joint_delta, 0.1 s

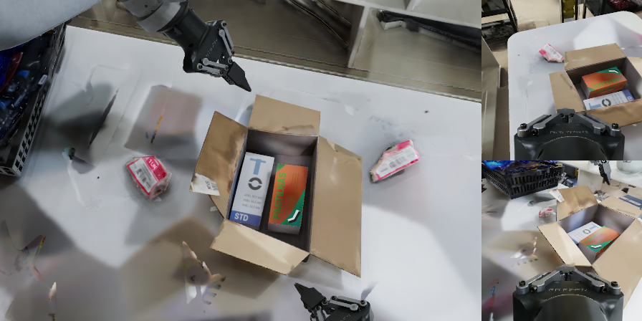R joints -5 22 -97 129 49 5 26, 291 -66 88, 53 64 -55, 77 -64 0, 0. L joints 158 61 -85 -52 -61 -15 63, 575 65 134, -13 -65 -75, -96 26 -6, 0. Camera 98 -18 990, 38 8 -92, 19 -98 0

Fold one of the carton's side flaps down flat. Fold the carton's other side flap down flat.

R500500500500500500500501 L506496496511485510504501
